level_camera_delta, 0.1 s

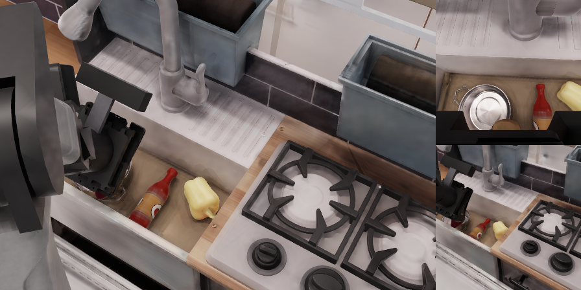R -159 662 421, 21 79 58, 88 10 -46, 32. Camera 775, 0 81 58, 100 0 0

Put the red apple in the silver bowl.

R477520542499508495486
